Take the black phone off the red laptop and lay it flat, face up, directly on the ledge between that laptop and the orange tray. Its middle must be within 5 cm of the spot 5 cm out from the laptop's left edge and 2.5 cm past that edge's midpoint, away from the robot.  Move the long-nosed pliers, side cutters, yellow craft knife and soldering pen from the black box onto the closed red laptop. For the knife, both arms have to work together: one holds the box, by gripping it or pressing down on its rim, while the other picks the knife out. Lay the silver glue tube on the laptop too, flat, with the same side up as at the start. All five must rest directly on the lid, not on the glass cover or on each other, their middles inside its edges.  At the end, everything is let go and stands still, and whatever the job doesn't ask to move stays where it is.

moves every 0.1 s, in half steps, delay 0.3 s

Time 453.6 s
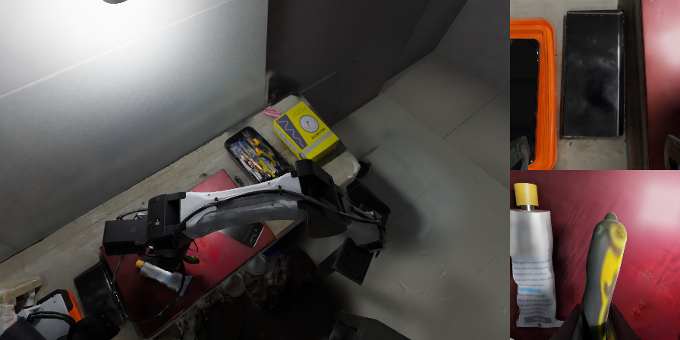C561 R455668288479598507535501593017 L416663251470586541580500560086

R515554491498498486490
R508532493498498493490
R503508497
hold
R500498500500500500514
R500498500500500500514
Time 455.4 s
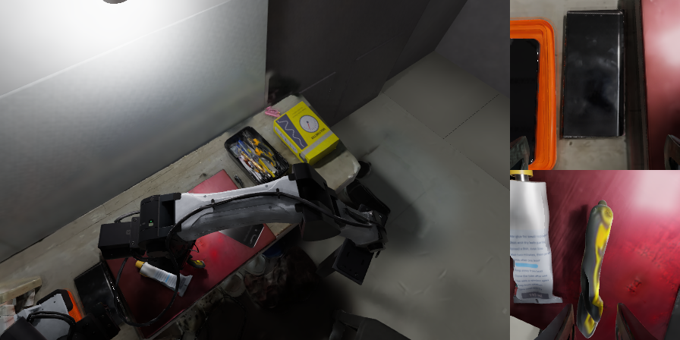C561 R459665286488599506534498594029 L416663251470586541580500560086

R531464589501514511500
R535470590501514511500
R529474567502510510500
R530478565502510507500
R529482569502510507500
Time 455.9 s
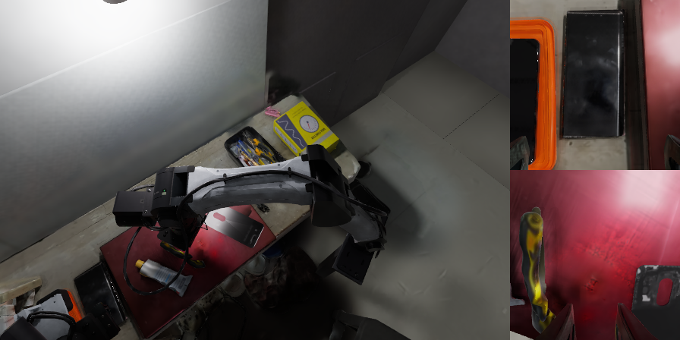C561 R464664300488599507541498591029 L416663251470586541580500560086

R535482582504512508500
R527478568504510508500
R529478567502510507500
R529480572504510508500
R535482584504512508500
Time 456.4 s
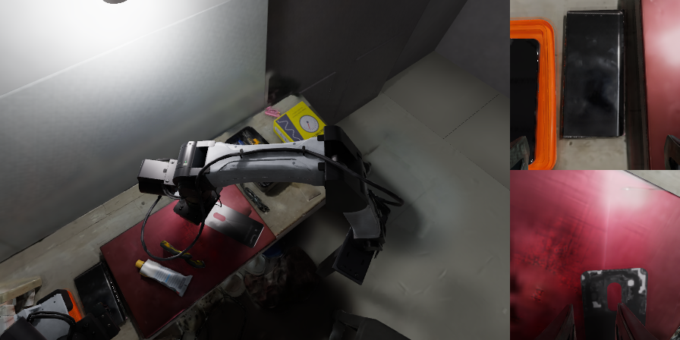C561 R470665314488599509549498587029 L416663251470586541580500560086

R529480567502508507500
R528480564504508508500
R527482568504508508500
R536484580504512508500
R529480567502510507500
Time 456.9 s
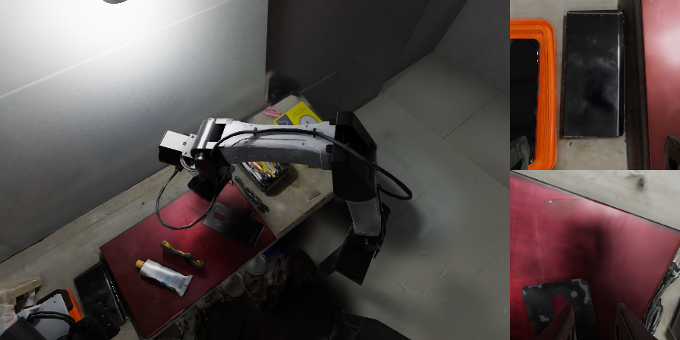C561 R475666327487599511555498583029 L416663251470586541580500560086

R530480562502508507500
R529482567504508508500
R534484579504510508500
R530482562505510507500
R530482562505508507500
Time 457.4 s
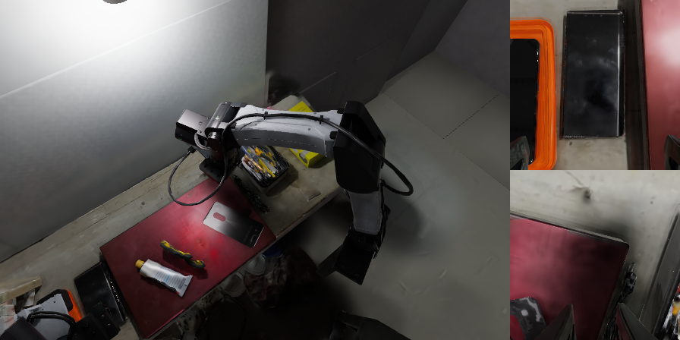C561 R481668340487598512561498579029 L416663251470586541580500560086

R530484568504510508500
R536484580504510508500
R531484563503510505500
R529488559503508505500
R524492560503508505500
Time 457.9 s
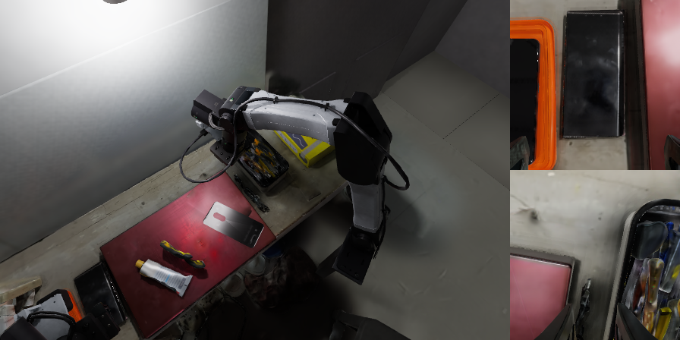C561 R486669354486598514567499575029 L416663251470586541580500560086

R525494561503508505500
R525496558503508503500
R515498545
R508500537500504503500
R504498537
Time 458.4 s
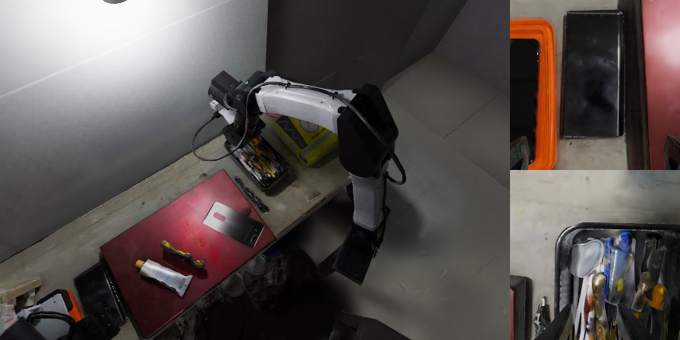C561 R493669366485597517572499570029 L416663251470586541580500560086

R503494538502504504500
R498490537503504505500
R496488537503504505500
R496486537505504507500
R497486536503504505500
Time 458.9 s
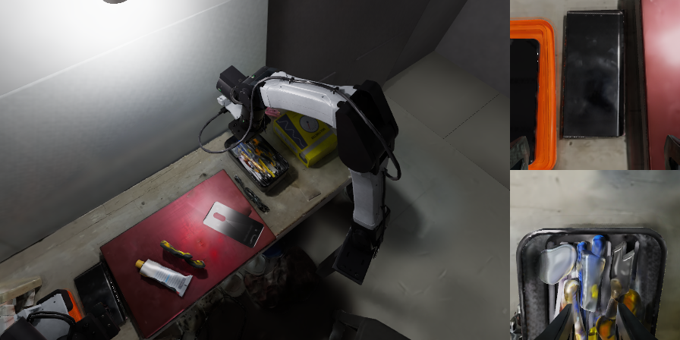C561 R496671371487598516573499568029 L416663251470586541580500560086

R497486533503504505500
R494488526503504505500
R494488521503502505500
R492488519
R493488518
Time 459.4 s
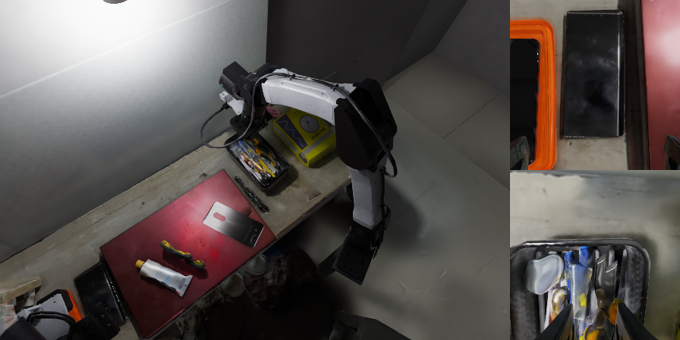C561 R497671374486598517574499567029 L416663251470586541580500560086

R493488518
R495488516
R496492512
R498496506
hold
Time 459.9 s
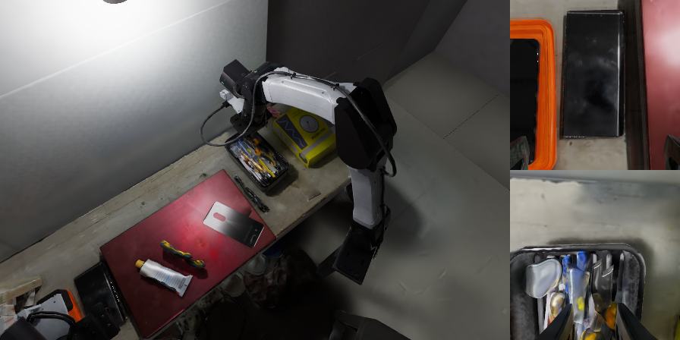C561 R497670376485597518575499567029 L416663251470586541580500560086

hold
hold
R502516501500506500500
R506530502500510500500
R510534498497512497500
R520548488493510492500
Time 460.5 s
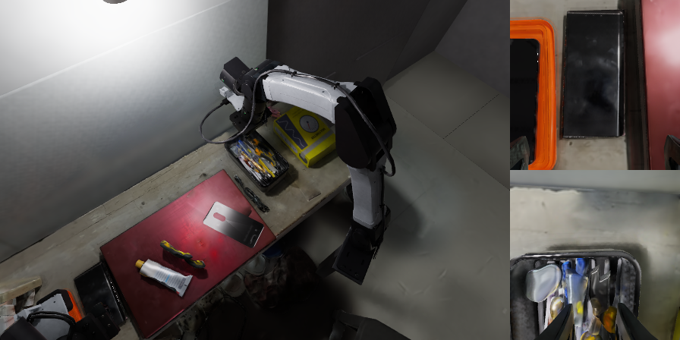C561 R496669377484597519575500566029 L416663251470586541580500560086

R523552485493508492500
R523552485493506492500
R521544483492506491500
R521542483493506492500
R520542485493506492500
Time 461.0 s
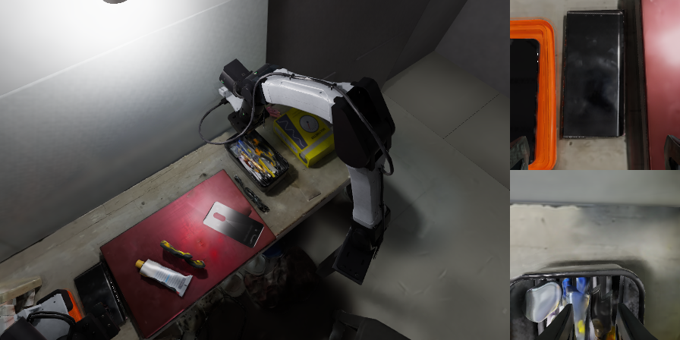C561 R494672379481596521576501565029 L416663251470586541580500560086

R521542483493506492500
R521542483493506492500
R521540483493506492500
R521536483493504492500
R521530483493504492500
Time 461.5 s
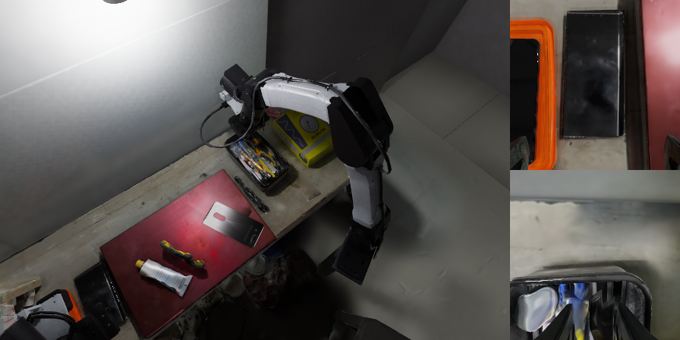C561 R494676379481596521576501564029 L416663251470586541580500560086

R521528483493504492500
R521528483493504492500
R521526483493504492500
R516520487495504493500
R509510495
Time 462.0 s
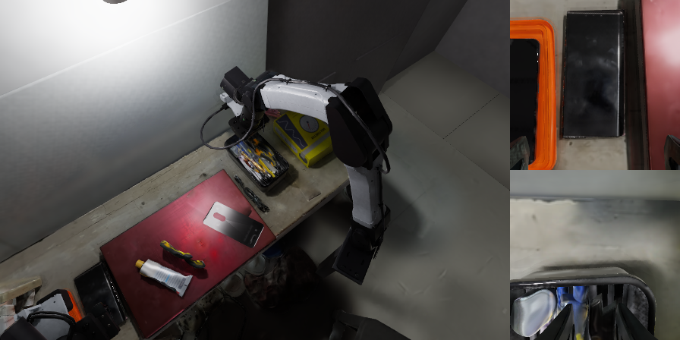C561 R495677379482596521577501564029 L416663251470586541580500560086

R507506498
R507504498
R504504498
hold
hold
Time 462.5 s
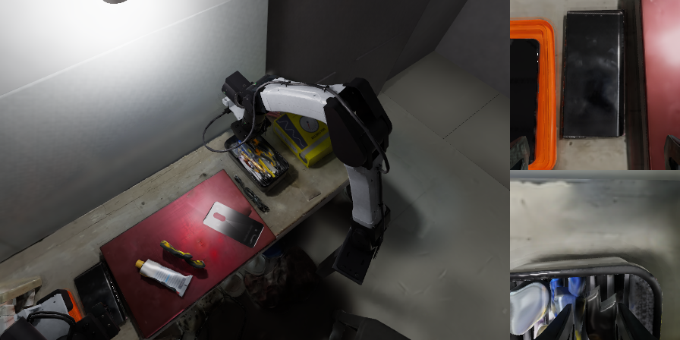C561 R496680377484597519578501563029 L416663251470586541580500560086

hold
hold
R500498500500500500477
R500498500502500501477
R498498499500500503489
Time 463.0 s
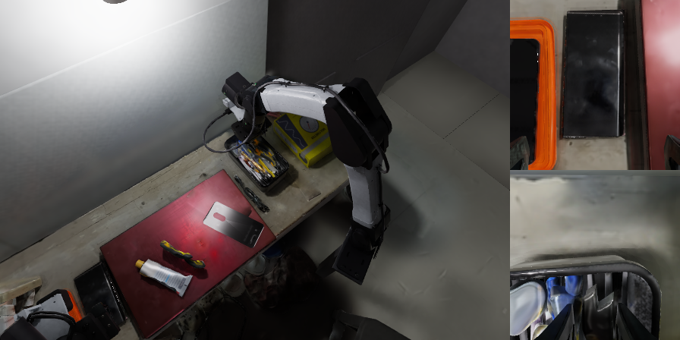C561 R497680377485597519578500563029 L416663251470586541580500560086

R498498499499500502489
R498498499499500502489
R498478499
R498460499
R496436502
R491414508505500507490
R479402519510500510490
R473396524514500514490
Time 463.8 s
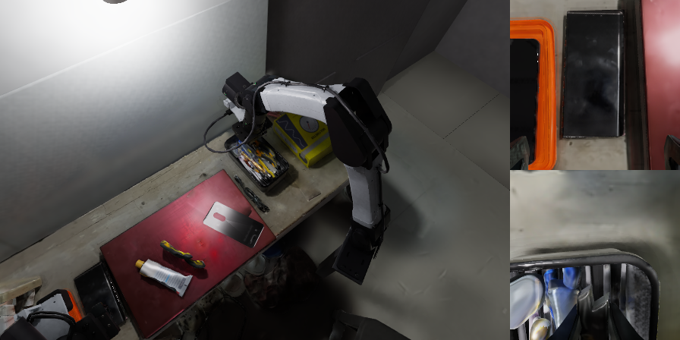C561 R499680375488598516578499563019 L416663251470586541580500560086

R477414522514500514490
R479432519513500513490
R483442515511500512490
R482442516513500513490
R482444516513500513490
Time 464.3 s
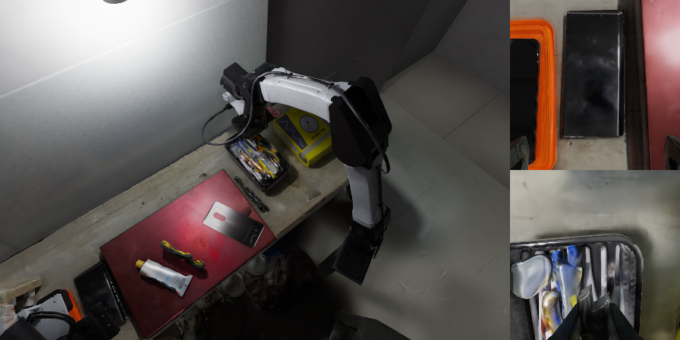C561 R499673375490599514578499563019 L416663251470586541580500560086

R482444516513500513490
R484448513511500512490
R490458510508500509490
R493474505505500507490
R499492502
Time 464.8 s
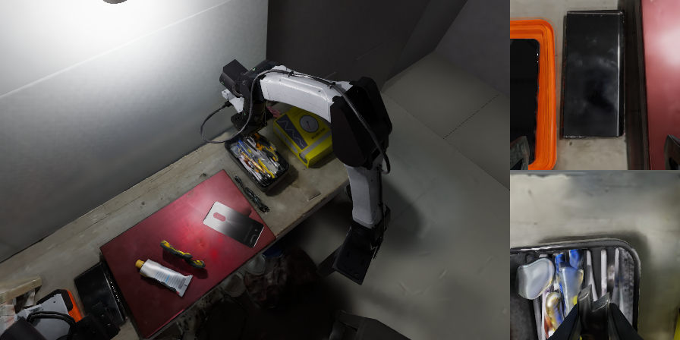C561 R498670376488598516578499562019 L416663251470586541580500560086

hold
R501504498
R501504498
R501504498
R501504498
R501504498
R501504498
R501504498
R501504498
R501504498
R501504498
R501504498
R501504498
R503504500
R501504498
R487504472500496497490
R471504446500492497490
R474506449498492499490
R466502437500490500490
R464498433502490501490
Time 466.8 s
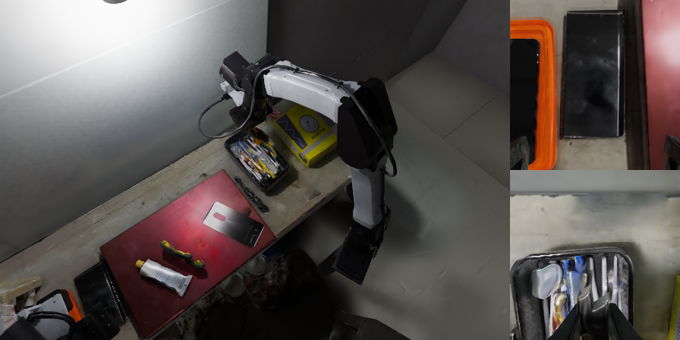C561 R496666376485597519578500563019 L416663251470586541580500560086

R459498423503490500490
R466498440503492500490
R467500442503492500490
R466502440503492500490
R464502430504492498490
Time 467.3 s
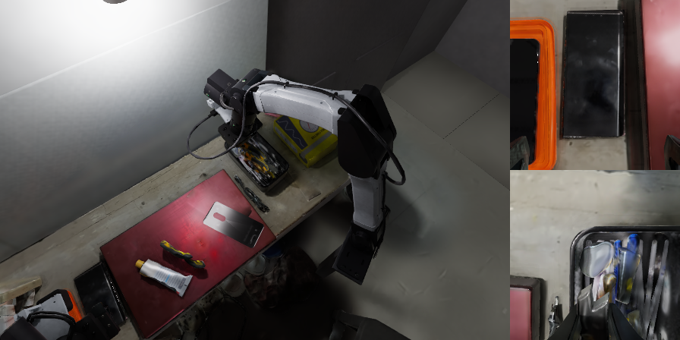C561 R489666363483597516572501569019 L416663251470586541580500560086

R469500439503494500490
R469500442503494500490
R469500439504494498490
R463500432504492498490
R468500441503492500490
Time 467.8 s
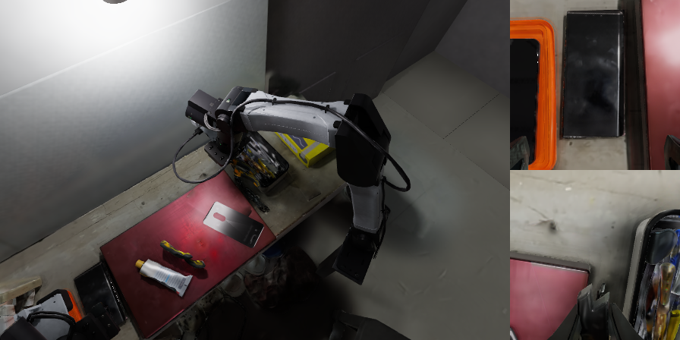C561 R481667350482597515568501574019 L416663251470586541580500560086

R465500444503494500490
R462500442504494498490
R453500431504492498490
R457502445503492500490
R456510447503492497490
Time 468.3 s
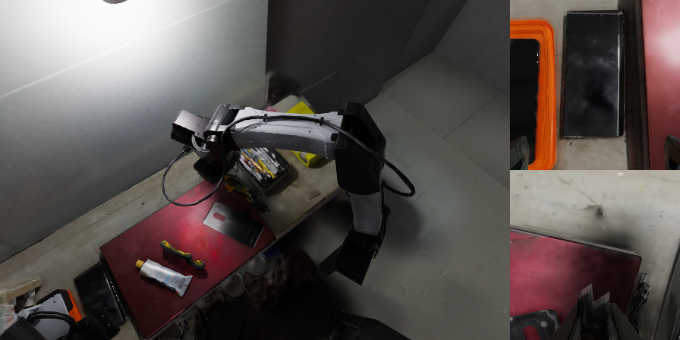C561 R476666337481597514563501578018 L416663251470586541580500560086

R455518444502492494490
R447518435504492495490
R455516444503492497490
R458516443503494497490
R455516441504492495490
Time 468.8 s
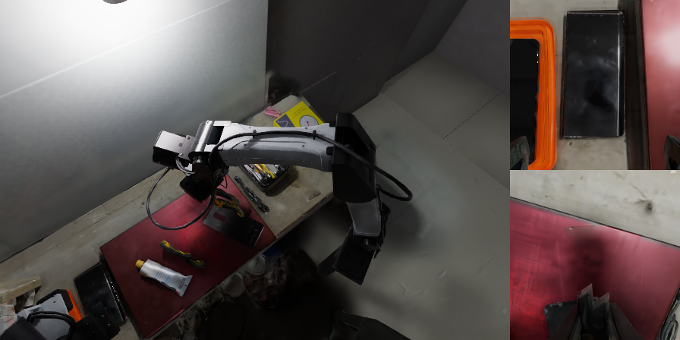C561 R468665325479597513558501582018 L416663251470586541580500560086

R449516433505492497490
R457518442504492498490
R463528450503494497490
R467532461504496495490
R469538465504496495490
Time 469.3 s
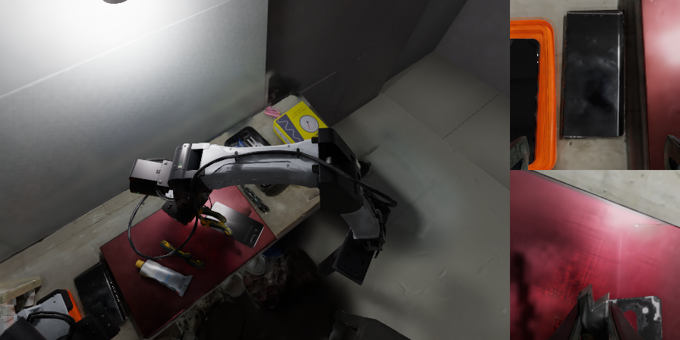C561 R460665311478597511551501586018 L416663251470586541580500560086

R473538463504494495490
R480538474505496497490
R481536485
R483536492
R489542494505500497490
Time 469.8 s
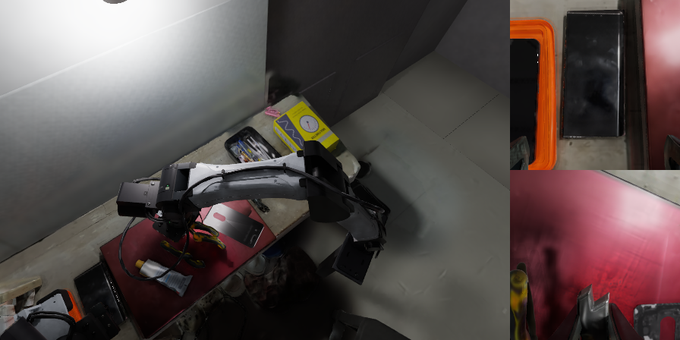C561 R456668304479597510548501588018 L416663251470586541580500560086

R495550493505498494490
R499556492505498491490
R503560493504498488490
R503556493504498488490
R505552494504498488490
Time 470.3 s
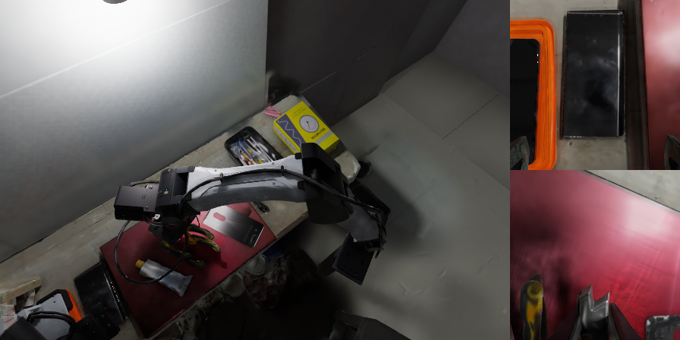C561 R453668303475596511548503587018 L416663251470586541580500560086

R505548494505498491490
R505546494505498491490
R506544492503498490490
R505538494505498491490
R504534495503498493490
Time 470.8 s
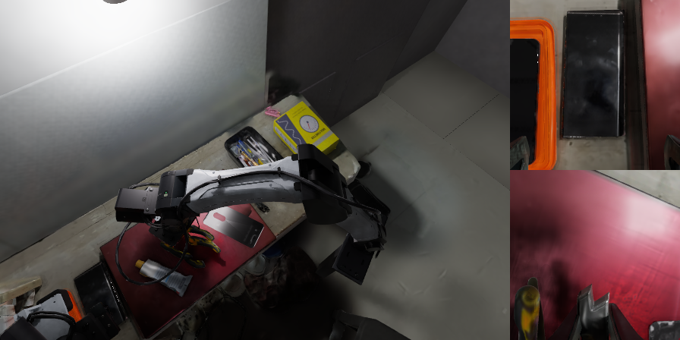C561 R453671303475596511548503588018 L416663251470586541580500560086

R504524498502500494490
R502510501
hold
hold
hold
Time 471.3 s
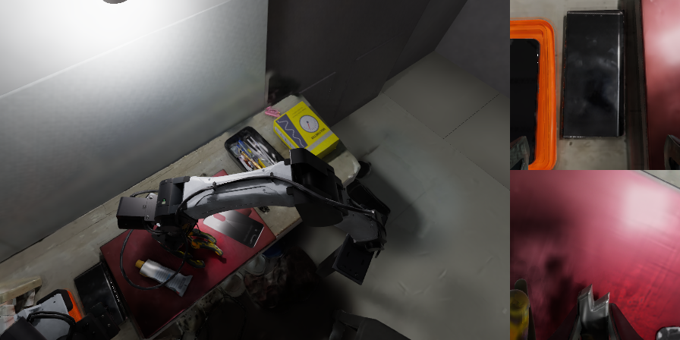C561 R454675302479597512547500588018 L416663251470586541580500560086

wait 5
R499502502501500498514
R499502502501500498514
R499502502500500500511
R497488497
R497482497
R497482497
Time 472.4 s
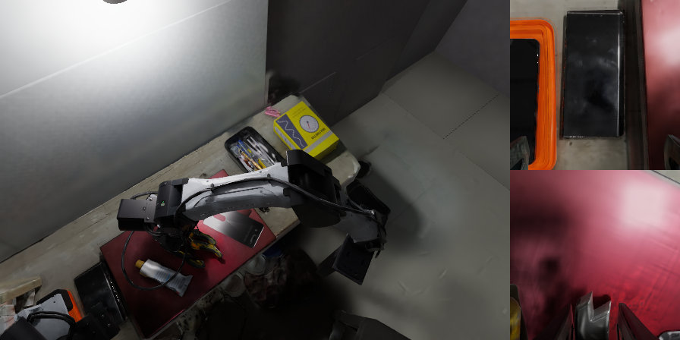C561 R454677302481597513548498588031 L416663251470586541580500560086

R497458497
R497432497
R493406499499500507500
R489394501498500509500
R507420526498502509500
R521450550498506506500
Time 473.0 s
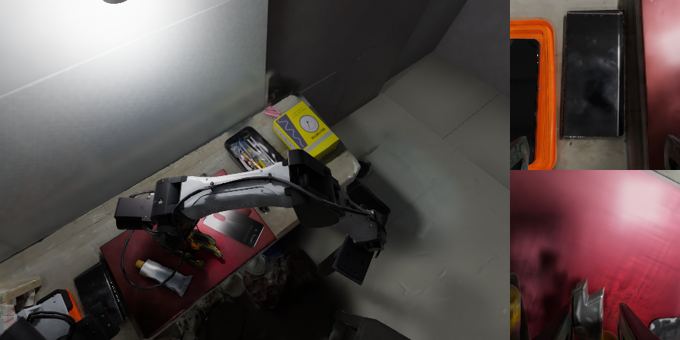C561 R455673302483598513548497588031 L416663251470586541580500560086

R540474565497506500500
R550484576497506500496
R553492571496504502500
R554500567494502501500
R543500545
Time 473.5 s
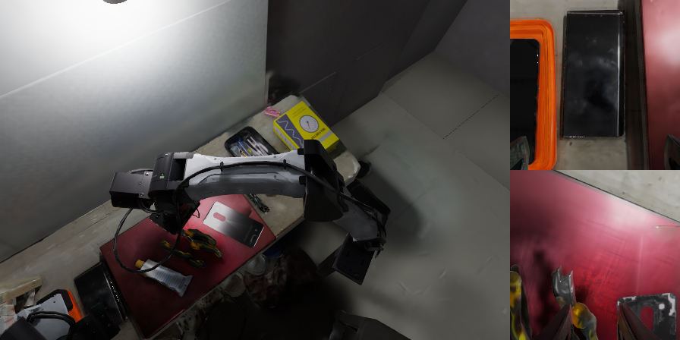C561 R458663309482597514552498585031 L416663251470586541580500560086

R541502545496498499500
R542504549496500502500
R551506561496502502500
R542500549
R544500548496498502495
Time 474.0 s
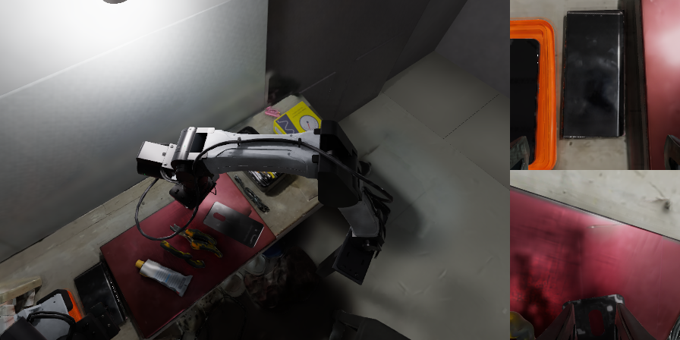C561 R466664323484598513557498582028 L416663251470586541580500560086

R545502549496498502495
R553506558496500499500
R542502547
R539504544496498502500
R541506548496498502500
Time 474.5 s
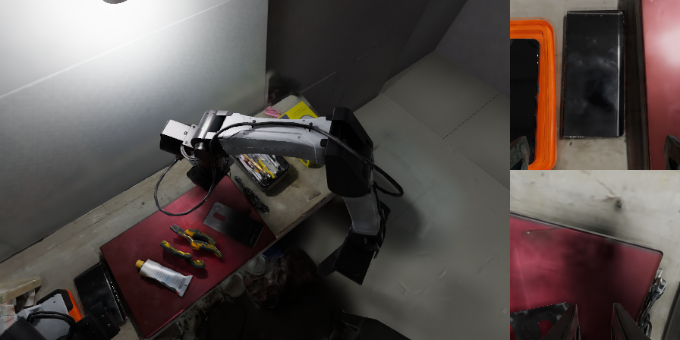C561 R475667335486598513561498579024 L416663251470586541580500560086

R550508558496500502500
R542502547
R540502543497498503495
R537500540497498503495
R539502541
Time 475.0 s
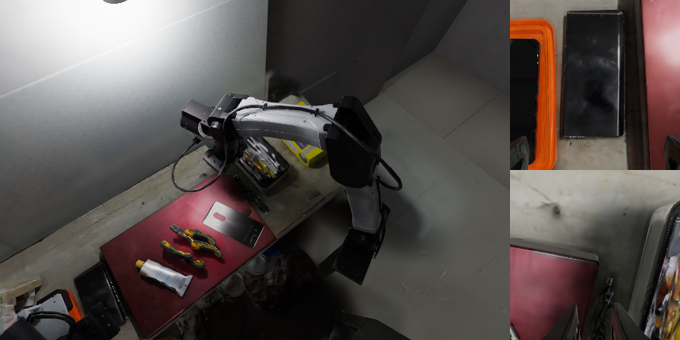C561 R483670348489599513566498575024 L416663251470586541580500560086

R537504537496498502500
R530502524
R523504516496496502500
R518504512
R518506509
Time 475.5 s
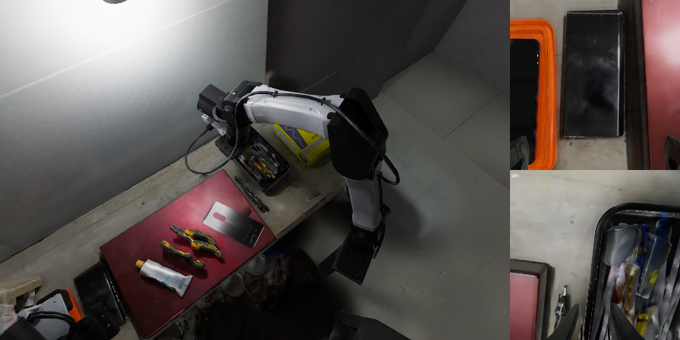C561 R489672359490599513568497573020 L416663251470586541580500560086

R517508508496498502500
R517508508
R518510507
R517512508
R513512503
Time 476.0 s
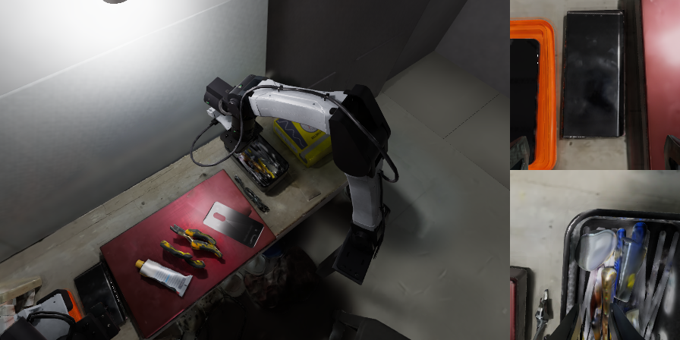C561 R492672363490599513569498573020 L416663251470586541580500560086

R510510498494496501500
R508510493494496501500
R508510493494496501500
R508510493494496501500
R508512493494496501500
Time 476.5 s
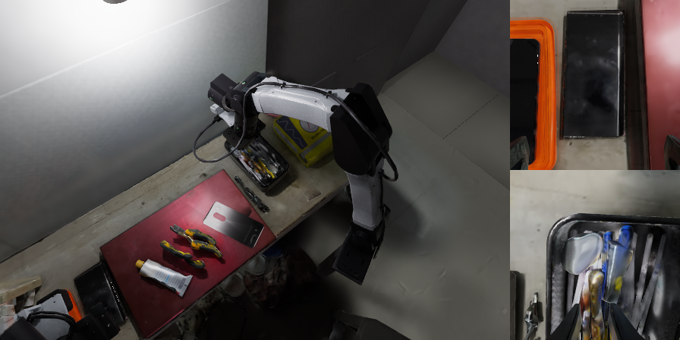C561 R493672365490599513569498572020 L416663251470586541580500560086

R506510492
R502506494
hold
hold
hold
hold
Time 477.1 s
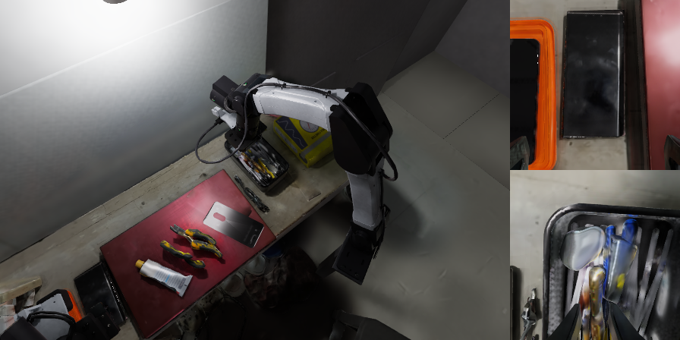C561 R494673364490599510568500573020 L416663251470586541580500560086

R502496501
R502496501
R500496500
R500496500
R500496500
R500496500
R499496502
R499496502
R499494502
R499496502
R499496502
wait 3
R499514502
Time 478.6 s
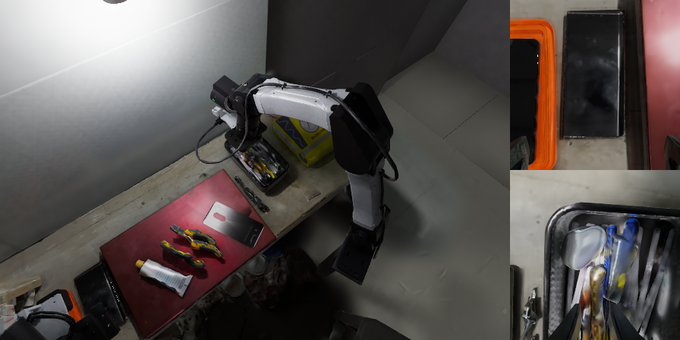C561 R494673364489599510568500573020 L416663251470586541580500560086

R499528502
R501532498
R508536493
R505538497
R507540495
R507534495497502495500
R508536493497502495500
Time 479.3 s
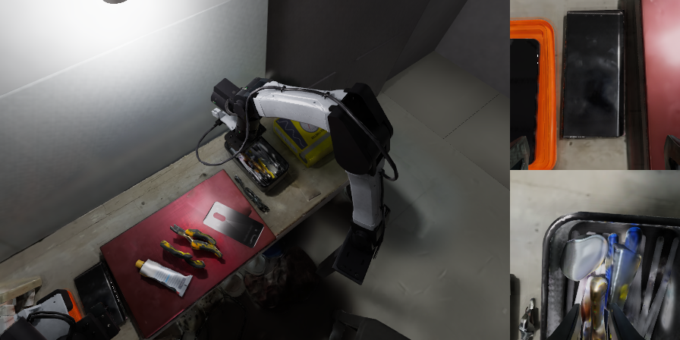C561 R493676365487598512568500573020 L416663251470586541580500560086

R507538495497502495500
R508542493495502493500
R508540493495502493500
R508540493495502493500
R508538493495502493500
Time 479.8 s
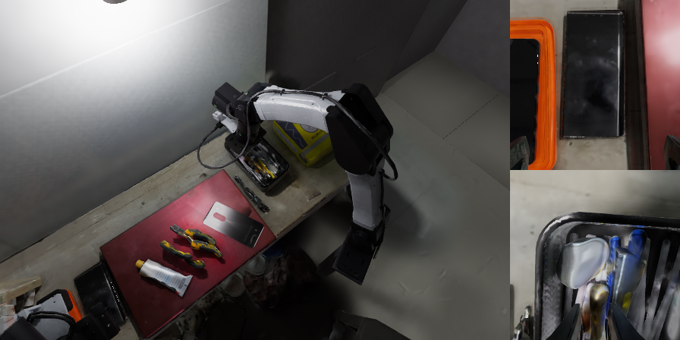C561 R493679365486598513568500573020 L416663251470586541580500560086

R508534493493502492500
R508532493493502492500
R508532493493502492500
R508532493493502492500
R508530493495502493500
